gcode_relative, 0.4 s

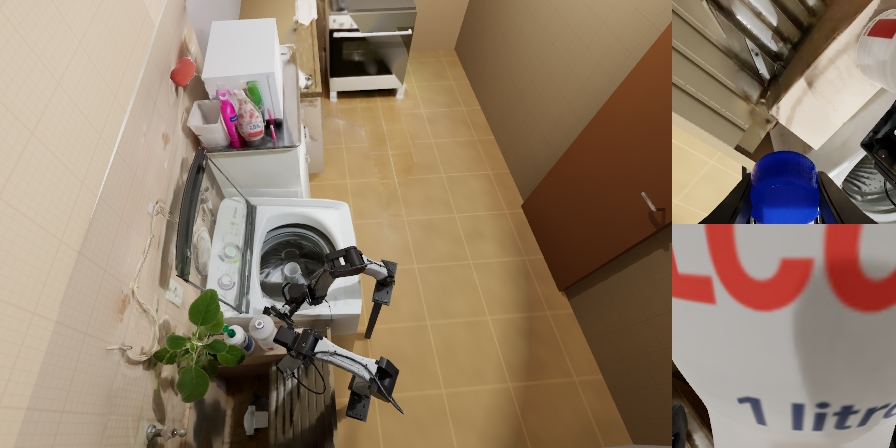R 397 146 606, 40 92 -3, 92 -40 0, 97. L 243 191 661, 17 -6 -98, 89 -42 17, 30. Camera 59 395 1939, 14 -50 -85, -96 -27 0

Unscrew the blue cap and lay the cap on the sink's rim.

T1 G91 G1 X-17.0 Y-49.1 Z3.0 A-1.2 B1.3 C-1.3 S97.9
T2 G91 G1 X-0.3 Y-1.9 Z-26.8 A1.8 B1.0 C-5.8 S14.5
